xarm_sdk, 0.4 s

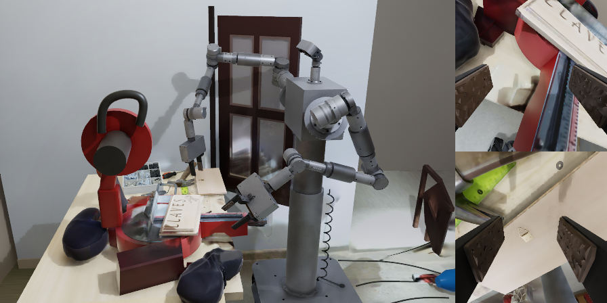R 466 -170 60, -13 -1 -99, -59 -80 9, 52. L 366 436 132, 78 -1 -63, 31 -87 39, 78. Camera 512 1712 847, -10 -93 -34, -99 10 0
right.set_servo_cartesian([466.3, -169.8, 60.0, 174.9, 5.7, -36.8])
right.set_gripper_position(566)
left.set_servo_cartesian([366.1, 435.7, 132.4, 148.0, -42.2, 42.3])
left.set_gripper_position(850)

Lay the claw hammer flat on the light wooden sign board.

right.set_servo_cartesian([483.1, -185.1, 56.8, 174.7, 1.9, -61.8])
left.set_servo_cartesian([365.1, 437.7, 132.4, 148.0, -42.2, 42.3])
